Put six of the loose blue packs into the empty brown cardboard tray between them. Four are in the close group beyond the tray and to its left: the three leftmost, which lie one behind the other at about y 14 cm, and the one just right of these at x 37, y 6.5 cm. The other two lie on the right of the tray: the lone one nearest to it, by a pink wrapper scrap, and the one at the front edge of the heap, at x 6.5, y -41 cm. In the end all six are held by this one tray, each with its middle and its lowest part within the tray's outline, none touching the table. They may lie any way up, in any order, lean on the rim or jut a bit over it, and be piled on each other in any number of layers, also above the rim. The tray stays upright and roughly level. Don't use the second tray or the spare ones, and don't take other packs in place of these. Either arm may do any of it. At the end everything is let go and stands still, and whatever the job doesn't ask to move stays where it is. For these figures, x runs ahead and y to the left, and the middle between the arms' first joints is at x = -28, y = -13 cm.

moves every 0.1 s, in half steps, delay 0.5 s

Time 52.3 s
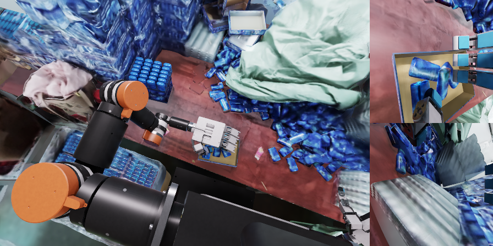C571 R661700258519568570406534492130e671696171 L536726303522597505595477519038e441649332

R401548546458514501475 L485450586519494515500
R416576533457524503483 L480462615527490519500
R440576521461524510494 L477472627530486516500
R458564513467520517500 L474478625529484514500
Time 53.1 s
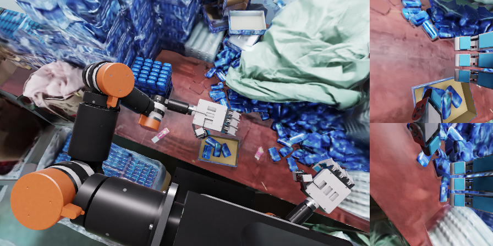C571 R625714276512598515401513490038e630706188 L532714324509597522596486523042e437628335

R500500500 L485500559514490506500
L492500534508494504500
Re511500513 L497502516
Re512500513
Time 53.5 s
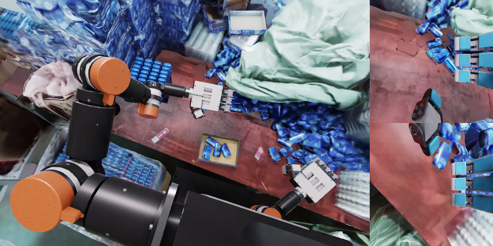C571 R620722277505600500400505499039e620704196 L525712353495590544593488536042e435619334

hold
hold
hold
hold
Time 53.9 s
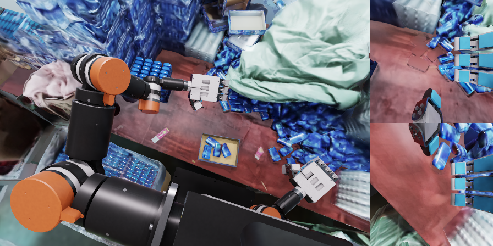C571 R620723277505600500400505499040e621704197 L523712362489586550591488540042e435618334

hold
hold
hold
hold
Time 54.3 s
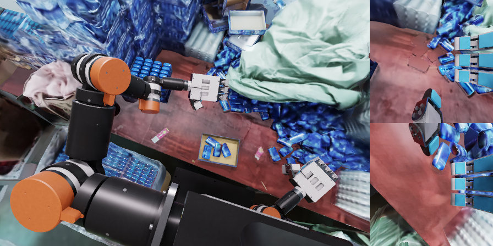C571 R620722277505600500400505499040e622704198 L523712362489586550591488540042e436618334

R508508506500498500500
R516518510500496500500
R515524508
R510528505498498501500e523504507
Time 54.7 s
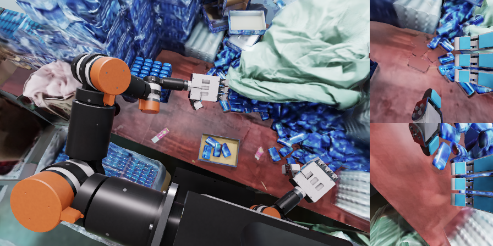C571 R620723277505600500400505499040e622705198 L523712362489586550591488540042e436618334

R504526501e522502510
R503520501
R502516499
R502512499
R500510500
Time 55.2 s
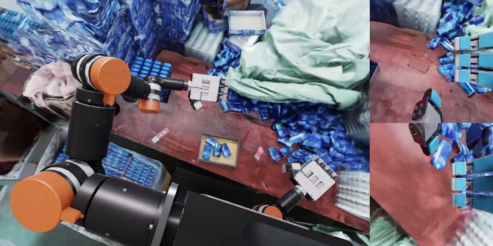C571 R623728278504600500400504496040e625705198 L523712362489586550591488540042e436618334

R500508500
R499506498e510500512
R499504498e511500513
R503502503502500499493
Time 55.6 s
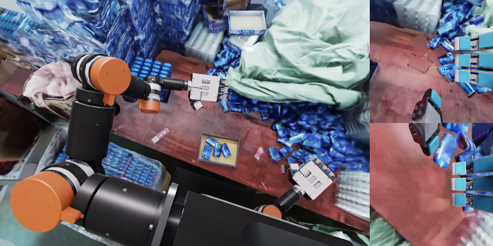C571 R623731279505600500400505496040e627705199 L523712362489586550591488540042e436618334

R505504503500500500493
R504504501500500500493
R504502501
R504502499500500500486
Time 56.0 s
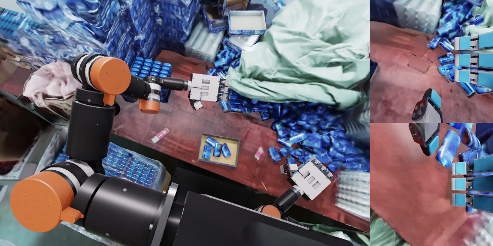C571 R623732278505600499400505496040e628705200 L523712362489586550591488540042e436618334

R502500499499500498488
R500498500
R500496500e507500510
R500482500e509498514
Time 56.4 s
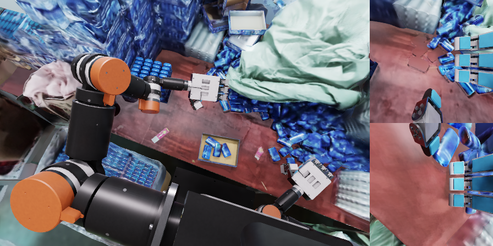C571 R624733279504600500400505496032e629705200 L523712362489586550591488540042e436618334

R501466502
R499460503
R498458501
R500466500
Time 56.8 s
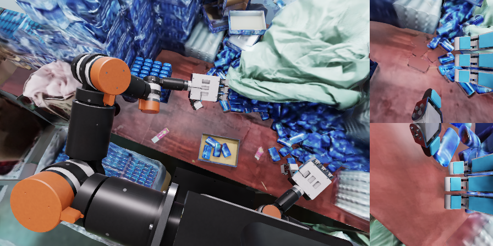C571 R624733279505600500400505496019e630705201 L523712362489586550591488540042e436618334

R501476502
R501488502
hold
hold
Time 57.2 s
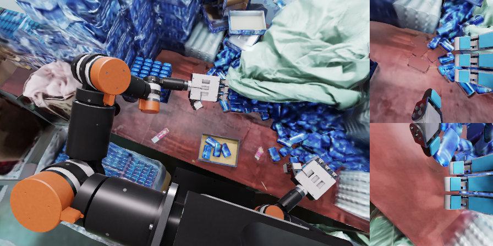C571 R624725279505600500400505496019e630705204 L523712362489586550591488540042e436618334

hold
R490500503501494502500
R483498505503486501500
R464494511506472500500
